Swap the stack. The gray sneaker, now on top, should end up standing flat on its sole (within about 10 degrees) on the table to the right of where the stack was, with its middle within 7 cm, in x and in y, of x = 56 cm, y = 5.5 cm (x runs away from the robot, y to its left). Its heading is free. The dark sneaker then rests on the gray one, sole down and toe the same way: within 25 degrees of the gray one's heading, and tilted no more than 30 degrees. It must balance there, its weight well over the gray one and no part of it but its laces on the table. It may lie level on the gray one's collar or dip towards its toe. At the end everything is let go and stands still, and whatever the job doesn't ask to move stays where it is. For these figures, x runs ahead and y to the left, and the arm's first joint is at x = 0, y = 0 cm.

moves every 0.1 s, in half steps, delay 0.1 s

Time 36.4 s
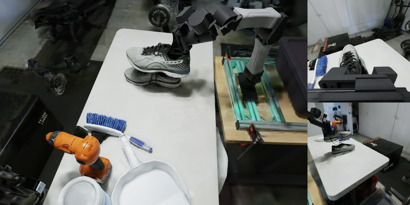C554 R519640419422550538548508588020

R503518538496472491490
R504516531496470491490
R500512509496474496490
R494518495495476493490
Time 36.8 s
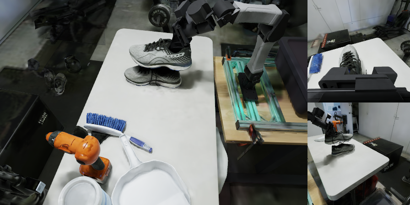C554 R521642430424555534544506590020

R490526488494476490490
R488534489493478487490
R489534490496480487490
R489538490496484487490
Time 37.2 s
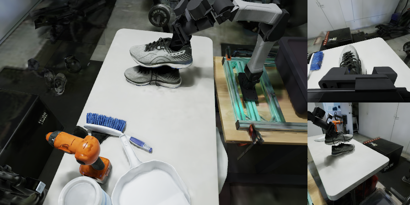C554 R521642432423557529539506592020

R487542482496486485490
R485546477495486484490
R487542478496486487490
R490542479495488488490
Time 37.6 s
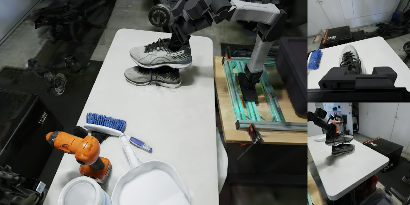C554 R521644433425560528538505592020

R492542480496488489490
R494542481496488491490
R494542481496488491490
R494540481496488491490
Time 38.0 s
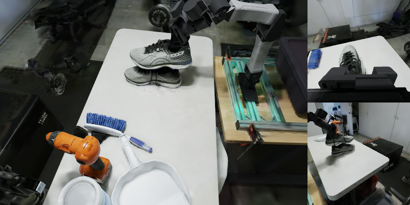C554 R521646433425561528538504592020

R491534482496490491490
R491530482496490494490
R490530484496490494490
R493526487498494495490
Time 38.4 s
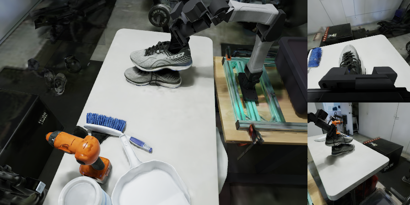C554 R521647432426562525536505593020

R493518492
R496506496
R496498498
R498494499
